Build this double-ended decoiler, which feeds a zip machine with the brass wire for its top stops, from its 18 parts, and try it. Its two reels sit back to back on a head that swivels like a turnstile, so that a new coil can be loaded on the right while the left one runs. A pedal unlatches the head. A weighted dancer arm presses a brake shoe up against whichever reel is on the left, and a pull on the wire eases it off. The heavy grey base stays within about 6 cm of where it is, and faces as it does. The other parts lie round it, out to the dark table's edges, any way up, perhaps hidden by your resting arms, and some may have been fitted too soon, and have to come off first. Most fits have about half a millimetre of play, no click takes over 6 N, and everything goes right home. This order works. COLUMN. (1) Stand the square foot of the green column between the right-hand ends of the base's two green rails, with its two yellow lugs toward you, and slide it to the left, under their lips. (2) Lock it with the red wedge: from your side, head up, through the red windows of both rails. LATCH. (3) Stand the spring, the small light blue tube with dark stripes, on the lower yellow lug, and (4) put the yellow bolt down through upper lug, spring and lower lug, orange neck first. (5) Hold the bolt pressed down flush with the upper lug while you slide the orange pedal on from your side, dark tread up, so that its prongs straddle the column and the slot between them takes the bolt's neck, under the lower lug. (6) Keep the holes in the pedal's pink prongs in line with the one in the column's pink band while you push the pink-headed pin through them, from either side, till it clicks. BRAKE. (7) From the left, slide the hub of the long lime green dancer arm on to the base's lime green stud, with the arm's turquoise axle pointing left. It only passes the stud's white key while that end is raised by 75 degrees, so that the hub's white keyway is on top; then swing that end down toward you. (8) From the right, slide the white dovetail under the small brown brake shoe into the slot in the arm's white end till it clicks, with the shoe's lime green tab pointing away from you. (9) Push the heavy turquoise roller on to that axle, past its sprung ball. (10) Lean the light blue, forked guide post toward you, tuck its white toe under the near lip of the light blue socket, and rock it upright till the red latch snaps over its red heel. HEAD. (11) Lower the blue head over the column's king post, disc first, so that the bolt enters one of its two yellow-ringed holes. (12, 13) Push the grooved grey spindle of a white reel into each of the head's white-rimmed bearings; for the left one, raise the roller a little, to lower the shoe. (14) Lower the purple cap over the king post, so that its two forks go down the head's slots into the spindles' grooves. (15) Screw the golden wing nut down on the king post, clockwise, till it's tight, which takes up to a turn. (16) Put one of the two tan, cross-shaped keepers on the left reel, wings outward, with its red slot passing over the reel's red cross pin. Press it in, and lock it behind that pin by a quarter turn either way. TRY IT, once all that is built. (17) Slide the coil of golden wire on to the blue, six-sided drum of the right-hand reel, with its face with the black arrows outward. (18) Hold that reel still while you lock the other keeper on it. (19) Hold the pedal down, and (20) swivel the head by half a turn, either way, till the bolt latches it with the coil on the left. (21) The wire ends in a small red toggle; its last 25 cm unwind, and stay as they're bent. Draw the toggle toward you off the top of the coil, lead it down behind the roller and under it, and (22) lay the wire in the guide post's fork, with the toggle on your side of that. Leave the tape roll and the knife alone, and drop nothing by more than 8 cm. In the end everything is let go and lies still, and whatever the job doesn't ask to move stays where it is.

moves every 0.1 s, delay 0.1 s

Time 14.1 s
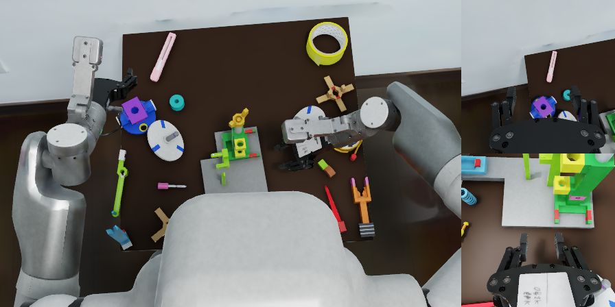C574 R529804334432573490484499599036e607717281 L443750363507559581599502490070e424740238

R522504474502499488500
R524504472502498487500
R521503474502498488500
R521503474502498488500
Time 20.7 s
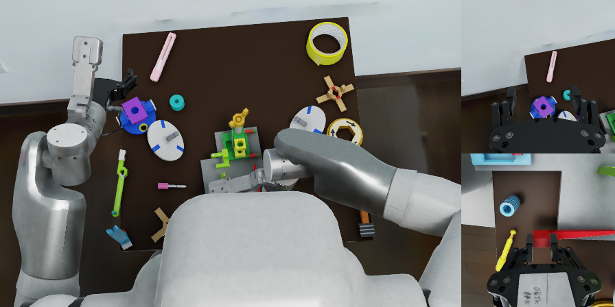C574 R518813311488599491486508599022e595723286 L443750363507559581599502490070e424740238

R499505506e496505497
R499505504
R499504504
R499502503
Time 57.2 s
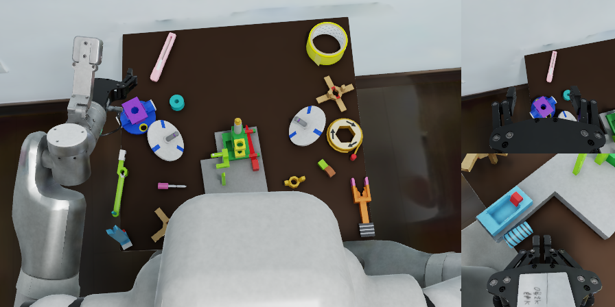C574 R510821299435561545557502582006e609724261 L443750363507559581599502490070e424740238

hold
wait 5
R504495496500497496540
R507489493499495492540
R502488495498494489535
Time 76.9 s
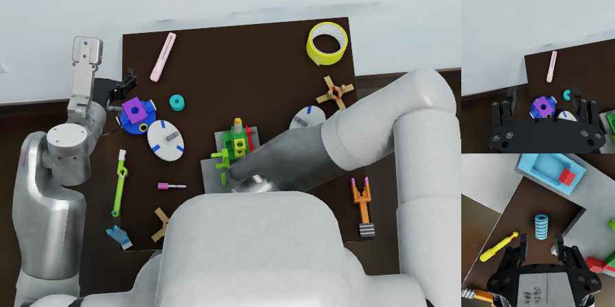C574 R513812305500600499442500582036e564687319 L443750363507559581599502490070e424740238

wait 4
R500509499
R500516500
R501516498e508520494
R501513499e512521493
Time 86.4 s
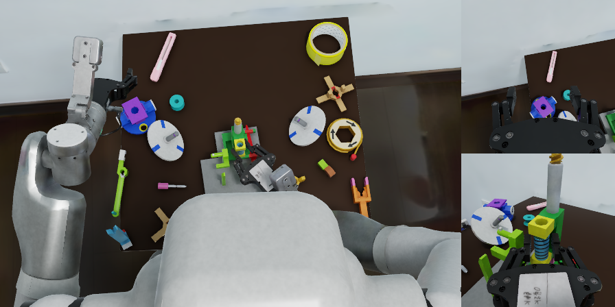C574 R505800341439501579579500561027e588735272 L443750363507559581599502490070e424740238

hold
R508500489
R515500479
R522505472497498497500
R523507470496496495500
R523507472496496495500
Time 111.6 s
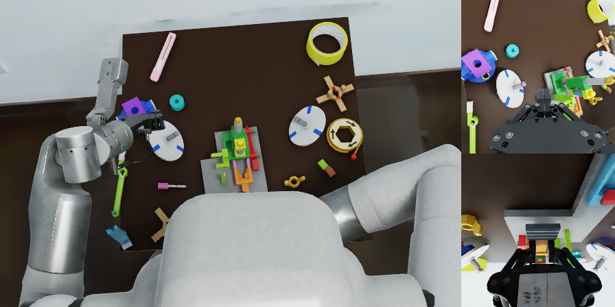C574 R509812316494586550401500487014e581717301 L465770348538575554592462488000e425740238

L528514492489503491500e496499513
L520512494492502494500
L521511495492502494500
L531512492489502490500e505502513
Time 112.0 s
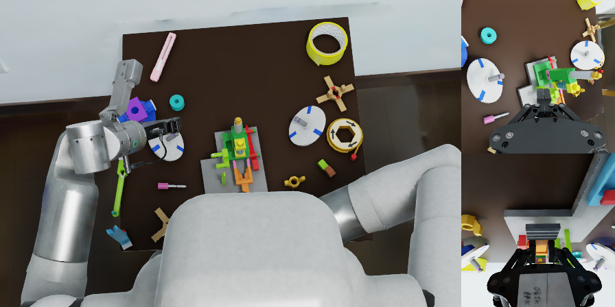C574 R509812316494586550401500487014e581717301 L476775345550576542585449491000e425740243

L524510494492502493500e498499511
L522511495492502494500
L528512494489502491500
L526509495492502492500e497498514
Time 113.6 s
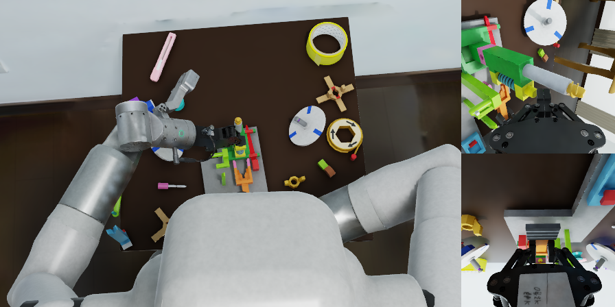C574 R509812316494586550401500487014e581717301 L507788339576564511563423508000e422737262

L500507500e488492509
L497510499
L497511499
L497509499
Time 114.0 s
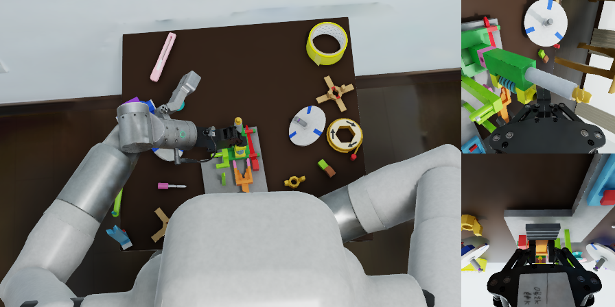C574 R509812316494586550401500487014e581717301 L507789340577563511562422508000e420736264

L497506499e495497504
L498504499e495497504
L497504499
L498504499
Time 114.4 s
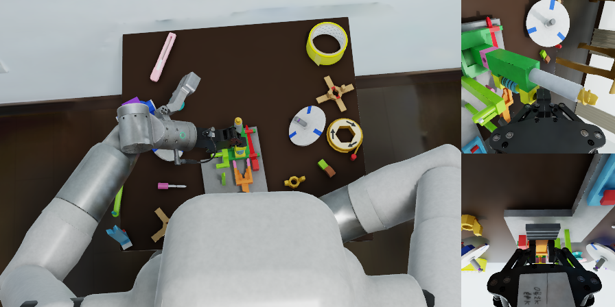C574 R509812316494586550401500487014e581717301 L507790339577563511563422508000e419735264

L498504499
L498503499
L498503499
L498502500
L499502500
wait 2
R500500503
R500500506
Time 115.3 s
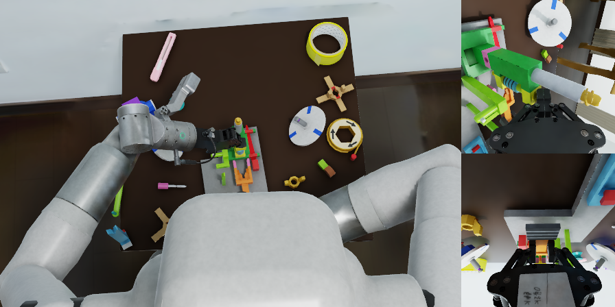C574 R509812316494587550401500487014e581717301 L507791339576564511563423508000e419735264

R500500507
R499500507
R499500508e495493508
R499499507e495492509
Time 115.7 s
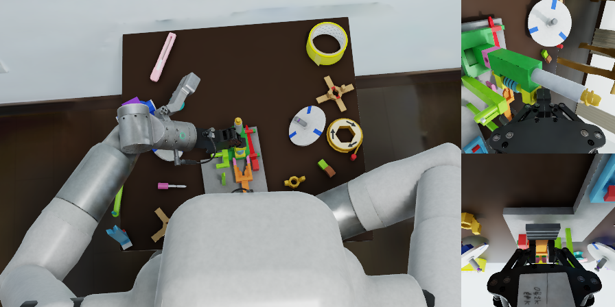C574 R509812317494587549401500487014e580717302 L507791339576564511563423508000e419735264

R500498509
R500500508
R500500507
R499500507499500500490
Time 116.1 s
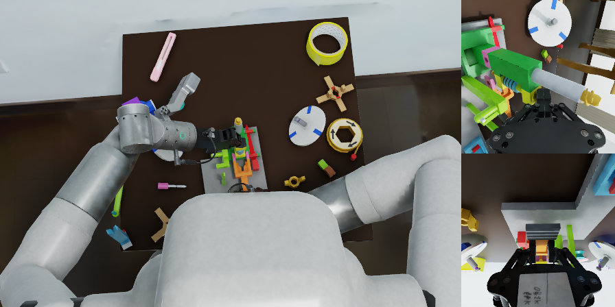C574 R509812320494587550401500487014e579714304 L507791339576564511563423508000e419735264

R499500508e496493507
R499499508e495492507
R500499507
R500500505
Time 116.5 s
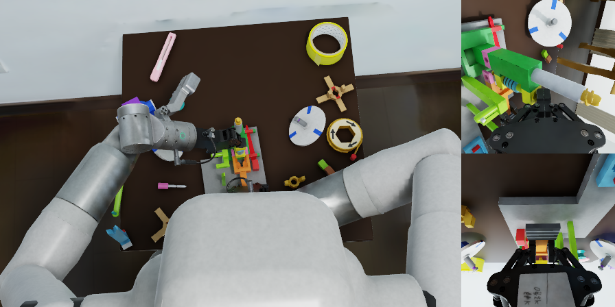C574 R508812322494587549401500487014e578712306 L507791339576564511563423508000e419735264

R500500506
R500500506
R499500506
R499500506e495494506
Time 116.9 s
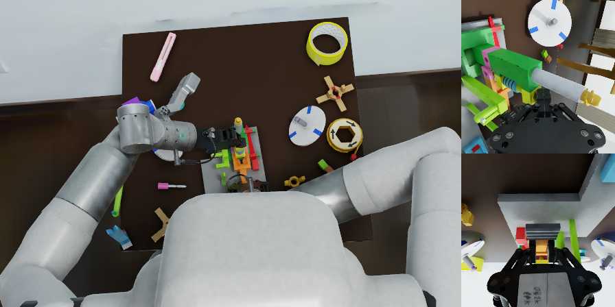C574 R508812324494587549401500487014e578712306 L507791339576564511563423508000e419735264

R499500506e494493507
R500499507
R500500506
R500500506
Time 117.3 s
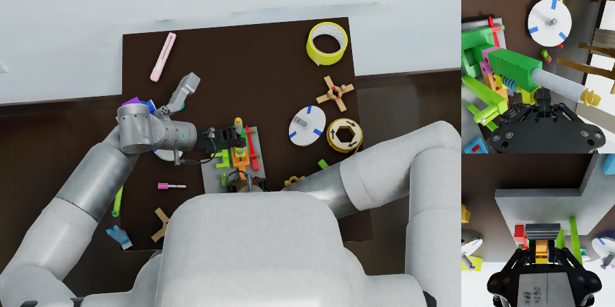C574 R507812326494587549401500487014e576710308 L507791339576564511563423508000e419735264

R500500506
R500500507
R500500507
R500499507e496494505
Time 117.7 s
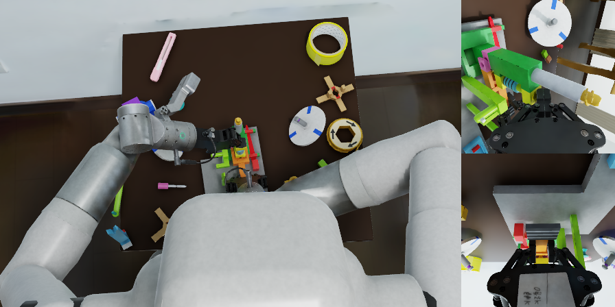C574 R507812328494587549401500487014e576710308 L507791339576564511563423508000e419735264

R500499504e496494505
R500499503
R501501501
hold
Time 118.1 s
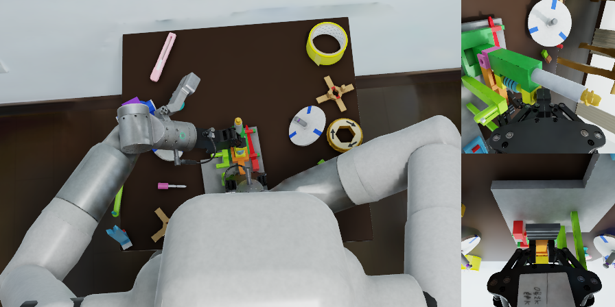C574 R507812329494587549401500487014e575708309 L507791339576564511563423508000e419735264

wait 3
L499497500
L499493500
L496487500502502502529
L494482499505504502529e484489506
L489489498509508505522e479486508
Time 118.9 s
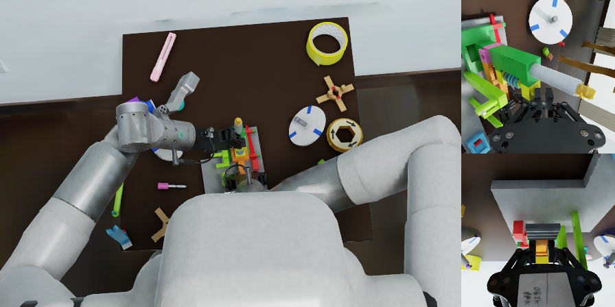C574 R507812329494587549401500487014e575708309 L505788339575566510565425507015e417734265

L485499496511512507506
L486501495512513507500
L486502496512513507500
L488502495511514506500e482482511
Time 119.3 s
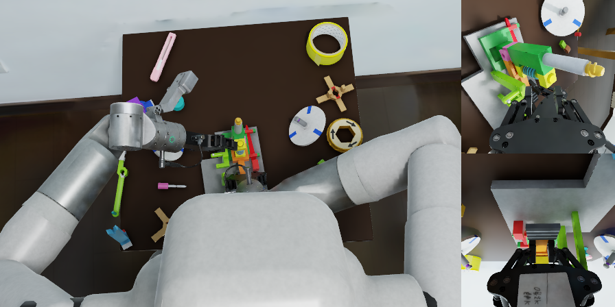C574 R507812329494587549401500487014e575708309 L498790337567573510574434485028e410729266

L488503495510514506500e481479513
L485505496510514507500
L487504495510514507500
L487504495509514506500
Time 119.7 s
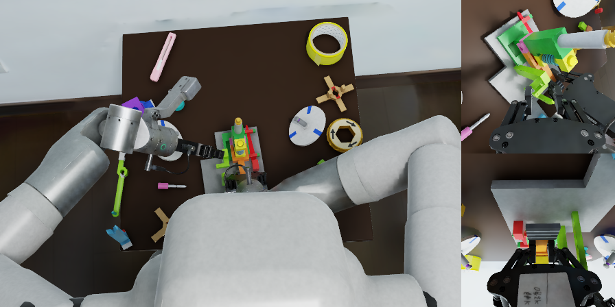C574 R507812329494587549401500487014e575708309 L490794335560580508575447461028e403722270

L488503494509515506500
L487505495508515507500e489481513
L489504494508516506500e491481513
L487505495508516507500
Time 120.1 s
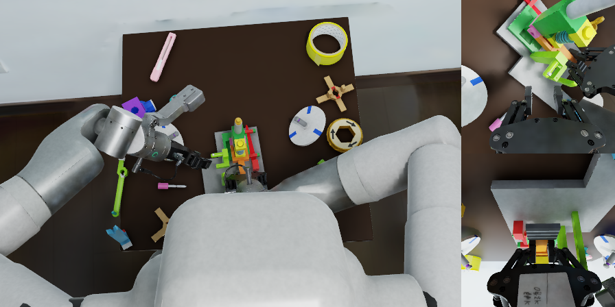C574 R507812329494587549401500487014e575708309 L483798332552585506570462440028e399716273

L488505494507516506500
L489505494506516506500
L487506495506516506500
L489505494506516506500
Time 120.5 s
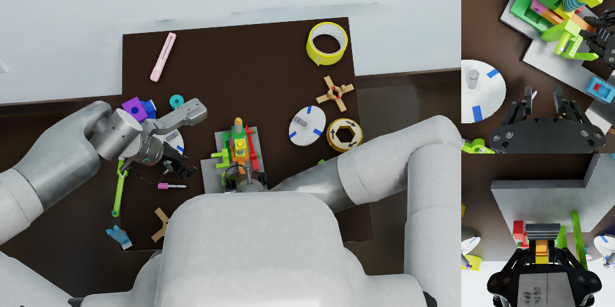C574 R507812329494587549401500487014e575708309 L475803330542591504555479419028e396710277

L488506494505516506500
L489506493505517506500
L487506494505517506500
L488506493503517506500
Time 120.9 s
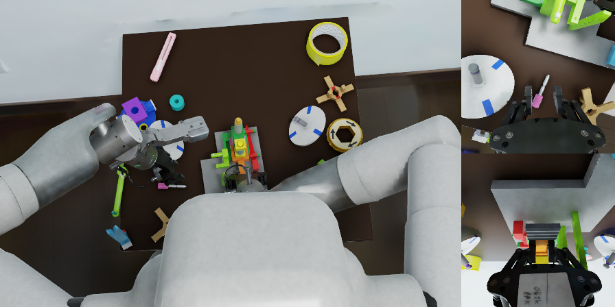C574 R507812329494587549401500487014e575708309 L469806328533594503539490408028e395707279

L488506494503517506500
L489506495503516505500
L492505495502513504500
L494503496501510504500
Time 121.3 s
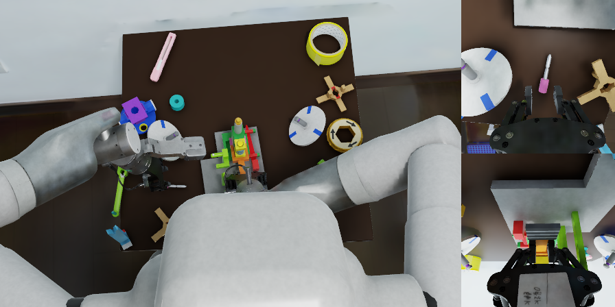C574 R507812329494587549401500487014e575708309 L462810326524597501517497402028e395703282

L499501497500506502500
L501500497500505501500
L499501497500506501500
L499501497500507501500
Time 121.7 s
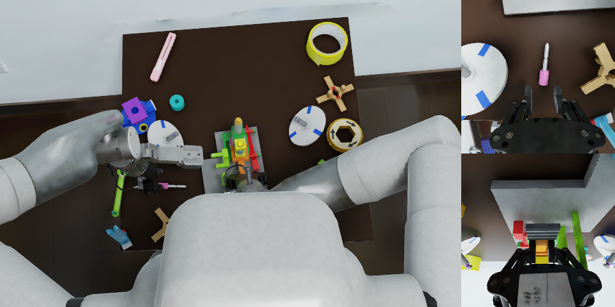C574 R507812329494587549401500487014e575708309 L459811325520598501508499400028e395702283

L499501497500507502500
L499501497500507502500
L501500498500505501500
L503499498
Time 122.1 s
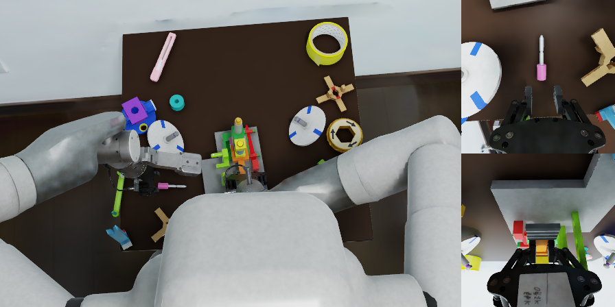C574 R507812329494587549401500487014e575708309 L457813324516599500499500400028e396701285

L505498498
L505498499
L505498499
L505498499
L504498499
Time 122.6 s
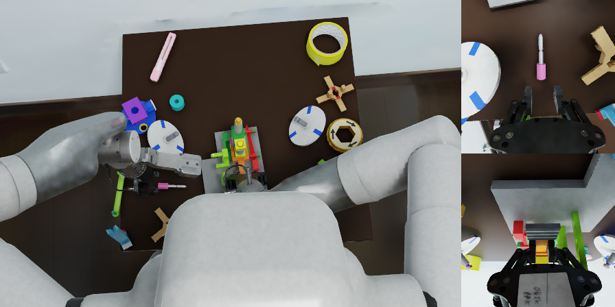C574 R507812329494587549401500487014e575708309 L457813324516599500498500400028e396701285

L503498499
L502499499
hold
hold
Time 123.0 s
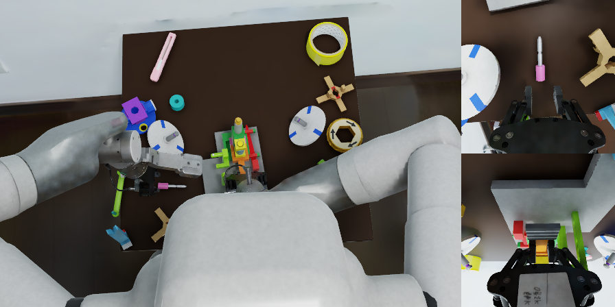C574 R507812329494587549401500487014e575708309 L458812323516599499498500400028e396701285

hold
L503508501
L504515501
L503515500501499500500
L502513499
L502511499
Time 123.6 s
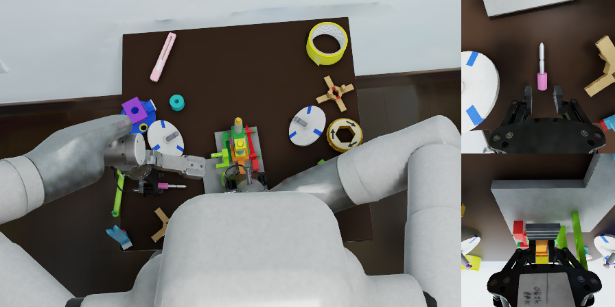C574 R507812329494587549401500487014e575708309 L459817324517599500498500400028e398703286

L501510500
L501509501
L500508501
L501507500
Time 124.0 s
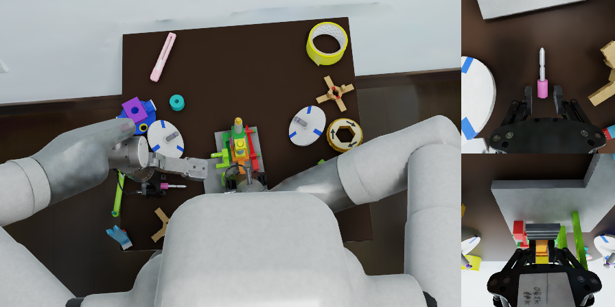C574 R507812329494587549401500487014e575708309 L460820324517599500498500400028e400706286

L500508500
L500506499
L499503499500499500471
L499502500500499500471
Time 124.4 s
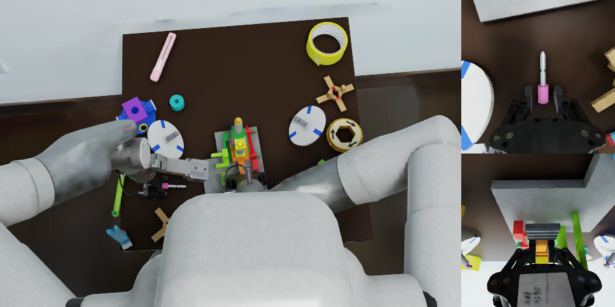C574 R507812329494587549401500487014e575708309 L461822324517599500498500400023e401707286

L499501501500500500484
L498501501500500500489
L498501500500500501489
L498501500500500501489
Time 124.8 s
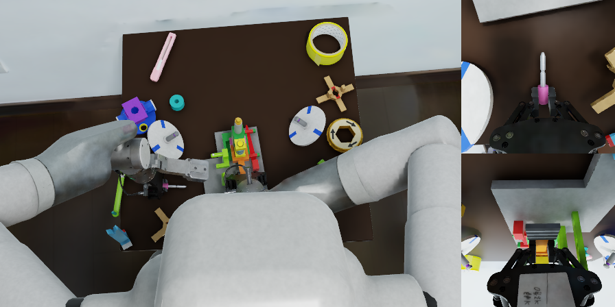C574 R507812329494587549401500487014e575708309 L461823324517598500499500400012e401707286

hold
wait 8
L501484502498499499490
L502468504496497498490
L511456514494496496490
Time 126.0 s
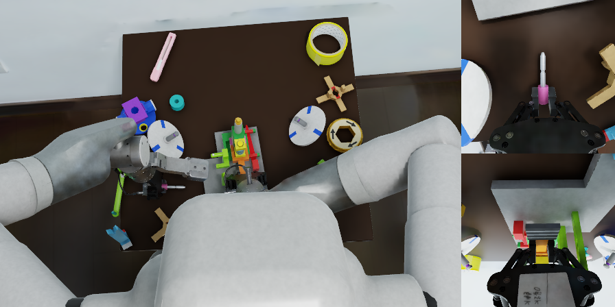C574 R507812329494587549401500487014e575708309 L461819323517598497500497400012e401705287

L518454520492495495490
L523463527493495496490
L524475528494496497490
L524482525495497497490
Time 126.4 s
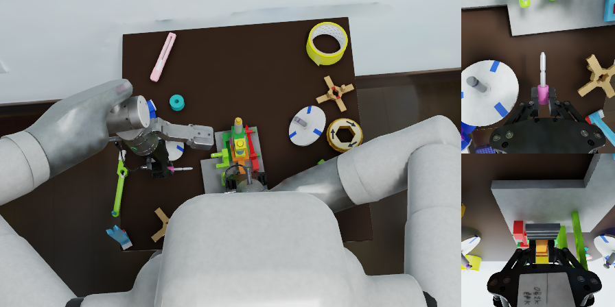C574 R507812329494587549401500487014e575708309 L467804330523596487506485401012e402700292

L524492526495497497490
L526500527494496497490
L525503526494496497490
L520509519495497498490
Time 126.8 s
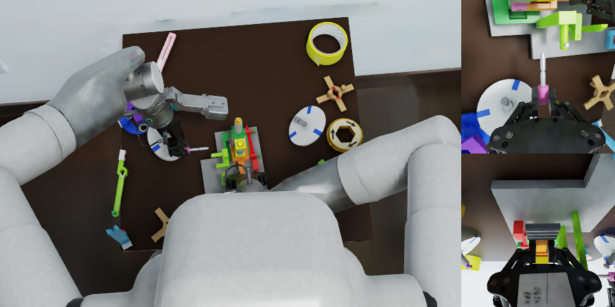C574 R507812329494587549401500487014e575708309 L476802340527594479510476404012e413702300

L515513511496498499490
L512514505496498498490
L509512503497499498490
L507510503498499499490
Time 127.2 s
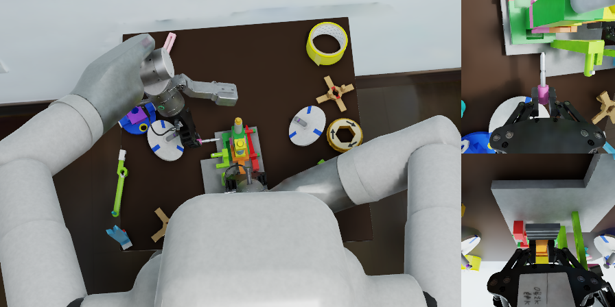C574 R507812329494587549401500487014e575708309 L481807345530592475513470405012e424705304

L506506501
L506504498
L506504496
L507504495
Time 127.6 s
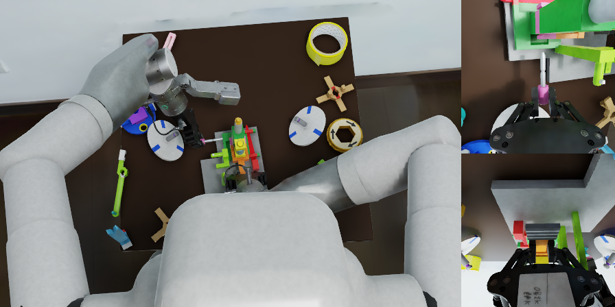C574 R507812329494587549401500487014e575708309 L483810346531592474513469406012e428707305

L506504495
L506504495
L505502497
L504500498
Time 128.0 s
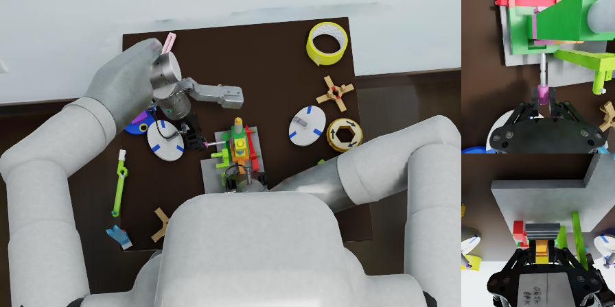C574 R507812329494587549401500487014e575708309 L485811344531592474513469406012e429708304

L502499499
L502499499
L502499499
L502499499
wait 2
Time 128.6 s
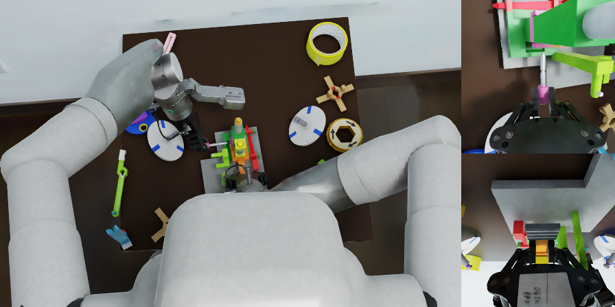C574 R507812329494587549401500487014e575708309 L485811344531592474513469406012e429708304

hold
hold
R500499499
R499499498500501500490
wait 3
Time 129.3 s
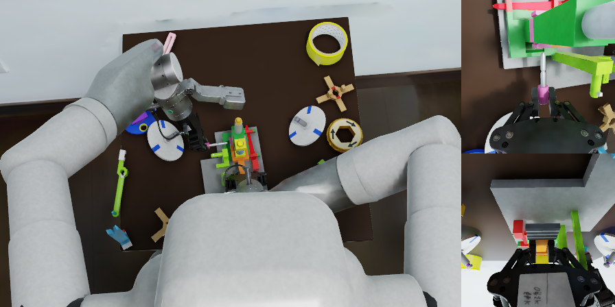C574 R507812329494587549401500487014e575708309 L485811344531591474513469406012e429708304

hold
L503500500499499498490
L506500501499499495490
L506500501499499496490
L507500500
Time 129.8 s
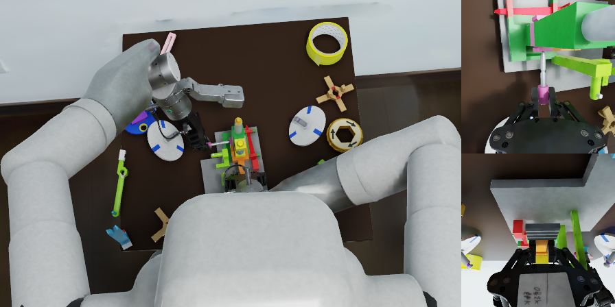C574 R507812329494587549401500488014e575708309 L486811344535590474513468406012e429709304

L508500500
L509499500
L510498501
L511498501
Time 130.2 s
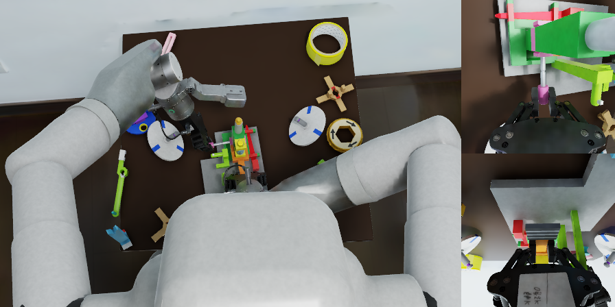C574 R507812329494587549401500488014e575708309 L488812344535590474513467406012e431709304

R500500500500500500514e497496503 L512498502
R500500500500500500509e497496503 L511497502
R500499501501499500506 L511497502
R498498503 L511497502
